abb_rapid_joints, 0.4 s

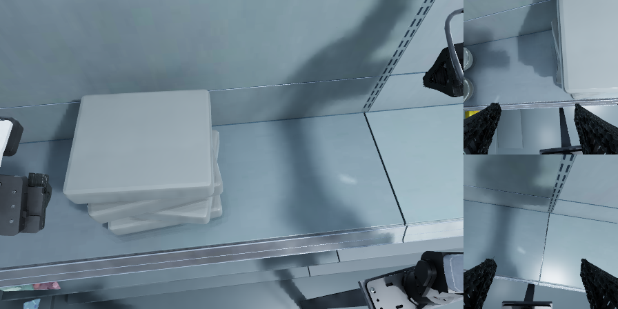R joints -14 77 99 -83 -7 -13, 279 -358 313, 48 1 -88, 0 -100 -1, 94. L joints -3 67 85 -77 -4 15, 257 310 289, 51 4 -86, -24 -95 -19, 82. Camera 43 60 677, 45 -11 -89, -24 -97 0
T_ROB_R: MoveAbsJ [-14.4,77.3,99.2,-83.5,-6.9,-13.2], vmax, fine, tool0;
T_ROB_R: g_MoveTo 94.0;
T_ROB_L: MoveAbsJ [-3.4,67.0,85.0,-77.0,-4.1,14.6], vmax, fine, tool0;
T_ROB_L: g_MoveTo 82.5;

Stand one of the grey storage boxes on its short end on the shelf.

T_ROB_L: MoveAbsJ [-15.9,59.8,76.3,-70.4,-16.1,19.9], vmax, fine, tool0;
T_ROB_L: g_MoveTo 76.8;
